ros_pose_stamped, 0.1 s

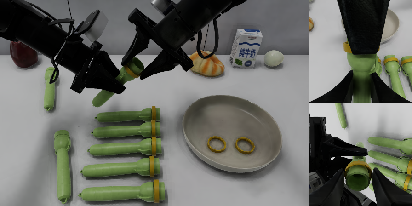R 399 20 161, -3 69 -72, -3 -73 -69, 38. L 400 57 118, -5 -79 -62, -100 5 2, 19. Camera 10 -10 429, 73 -1 -68, 0 -100 1
right_pose: {position: {x: 0.3994, y: 0.0203, z: 0.1610}, orientation: {x: -0.929, y: 0.009, z: 0.021, w: 0.371}}
right_gripper: {position: 0.0381}
left_pose: {position: {x: 0.3996, y: 0.0570, z: 0.1176}, orientation: {x: 0.623, y: -0.648, z: 0.296, w: 0.323}}
left_gripper: {position: 0.0192}

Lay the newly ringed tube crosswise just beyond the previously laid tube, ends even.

right_pose: {position: {x: 0.3995, y: 0.0206, z: 0.1607}, orientation: {x: -0.928, y: 0.009, z: 0.022, w: 0.371}}
right_gripper: {position: 0.0239}
left_pose: {position: {x: 0.3997, y: 0.0573, z: 0.1173}, orientation: {x: 0.623, y: -0.649, z: 0.296, w: 0.322}}
left_gripper: {position: 0.0060}
